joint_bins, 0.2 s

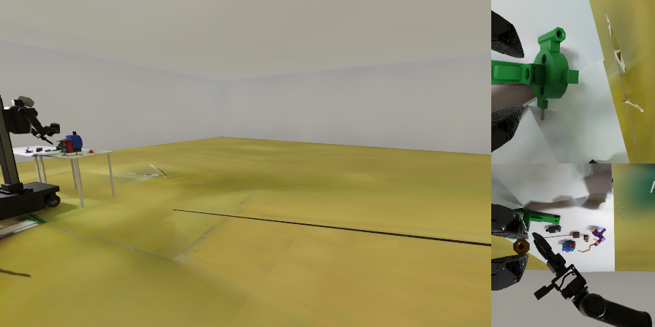R joints -9 -38 28 -119 45 -41 38, 320 51 270, 16 90 -41, 7 41 91, 20. L joints -9 62 -27 -97 55 30 -9, 495 324 96, 60 -36 -71, -46 -88 6, 66. Camera -1644 -3842 562, 90 38 -21, 39 -92 0

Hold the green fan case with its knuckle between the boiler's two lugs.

128 128 128 128 128 128 128 0 124 126 123 134 117 123 124 181
